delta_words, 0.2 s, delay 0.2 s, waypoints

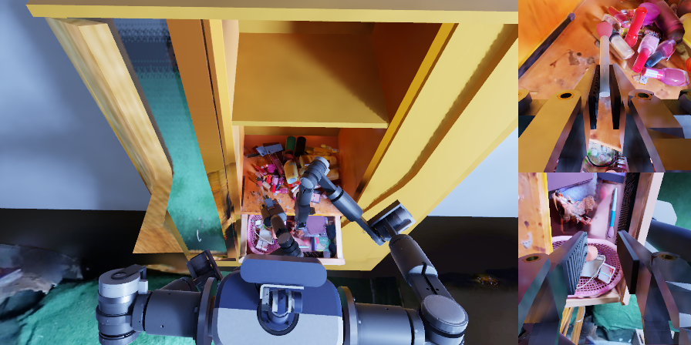R 166 1179 541, 1 100 1, 10 1 -99, 29. L 36 1208 674, -18 57 80, 95 -11 28, 9. Camera 1254, 0 83 56, 100 -1 0

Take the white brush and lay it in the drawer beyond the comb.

R left 3 up 8 away 2 tipaway 0 open 1 L right 1 up 3 near 4 tipaway 3 cw 3 tipleft 3 close 7
